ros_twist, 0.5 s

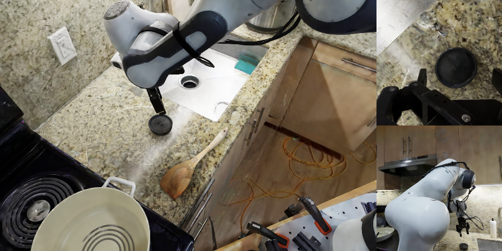R 599 288 271, -1 -22 -98, -99 11 -1, 82. Camera 22 424 939, 55 -22 -80, -38 -93 0

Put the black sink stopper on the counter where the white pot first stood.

twist: {linear: {x: 0.000, y: 0.000, z: 0.000}, angular: {x: 0.00, y: 0.00, z: 0.00}}
gripper: {position: 0.082}
